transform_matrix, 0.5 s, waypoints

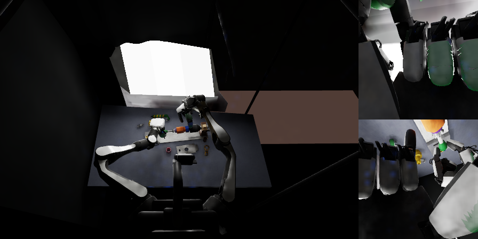R 518 -35 165, -67 16 -72, -70 -46 55, 92, tips 25 134 70, 27 14 79, 19 75 5, 35 73 -7, 50 72 -24. L 488 117 96, 19 -69 -70, 98 17 11, 22, tips 39 -102 66, 38 -54 68, 19 -76 8, 34 -74 -5, 46 -74 -24. Camera -182 24 1294, 54 -1 -84, 0 -100 1
right matrix: 0.241 -0.701 -0.671 0.518 -0.876 -0.455 0.161 -0.035 -0.418 0.548 -0.724 0.165; gripper: 0.092; thumb: 0.025 0.134 0.070; index: 0.027 0.014 0.079; middle: 0.019 0.075 0.005; ring: 0.035 0.073 -0.007; little: 0.050 0.072 -0.024
left matrix: -0.043 0.980 0.193 0.488 0.709 0.166 -0.686 0.117 -0.704 0.107 -0.702 0.096; gripper: 0.022; thumb: 0.039 -0.102 0.066; index: 0.038 -0.054 0.068; middle: 0.019 -0.076 0.008; ring: 0.034 -0.074 -0.005; little: 0.046 -0.074 -0.024

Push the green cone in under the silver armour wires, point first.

right matrix: 0.241 -0.702 -0.670 0.518 -0.876 -0.454 0.161 -0.036 -0.418 0.549 -0.724 0.165; gripper: 0.095; thumb: 0.025 0.133 0.071; index: 0.027 0.015 0.079
left matrix: 0.001 0.988 0.155 0.493 0.675 0.114 -0.729 0.123 -0.738 0.105 -0.667 0.088; gripper: 0.000
